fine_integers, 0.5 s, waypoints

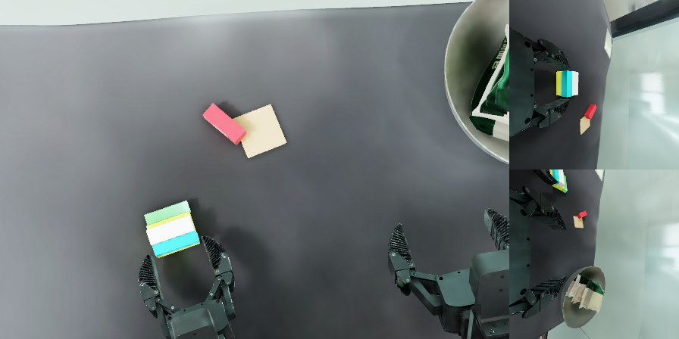R 268 -235 210, 81 9 -58, 13 -99 2, 105. L 256 112 41, 87 25 -42, 28 -96 1, 77. Camera 153 6 1215, 18 -1 -98, -5 -100 0
26838,-23486,20998,-27532,-1904,-14227,10520,25573,11235,4113,-25080,-3636,-16010,7698

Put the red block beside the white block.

26838,-23486,20998,-27532,-1904,-14227,10520,25609,11303,6134,-25084,-3662,-15980,7790
